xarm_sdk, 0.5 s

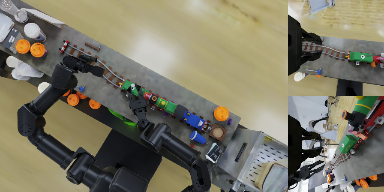R 481 229 230, 58 64 -51, -74 68 1, 20. L 476 488 187, 25 -3 -97, -96 -16 -24, 24. Camera 389 102 1438, 6 4 -100, 52 -85 0
right.set_servo_cartesian([481.4, 228.8, 230.3, 178.8, 59.1, -133.6])
right.set_gripper_position(179)
left.set_servo_cartesian([475.6, 488.2, 187.2, -166.0, -3.7, -81.7])
left.set_gripper_position(219)

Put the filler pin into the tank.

right.set_servo_cartesian([477.3, 237.4, 214.6, 180.9, 59.5, -130.4])
right.set_gripper_position(0)
left.set_servo_cartesian([475.4, 500.7, 186.9, -165.2, -2.1, -82.2])
left.set_gripper_position(220)
